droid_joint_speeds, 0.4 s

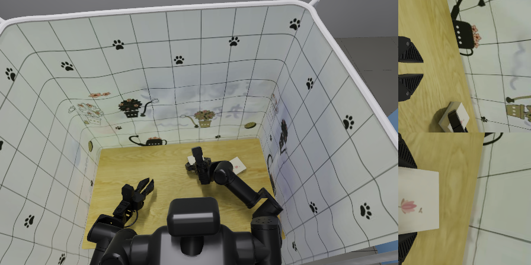R joints -30 -23 42 -105 -78 52 -58, 514 -29 30, 62 16 -77, 26 -96 1, 89. L joints 43 28 20 -149 30 40 -9, 371 218 110, 81 -34 -48, -38 -92 1, 17. Camera -106 -13 1285, 55 -3 -84, -4 -100 0

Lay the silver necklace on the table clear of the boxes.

[0.06, 0.26, 0.14, 0.00, 0.06, -0.06, -0.26, 0.26, -0.27, 0.31, 0.10, 0.00, 0.25, 0.49, -0.15, 0.87]
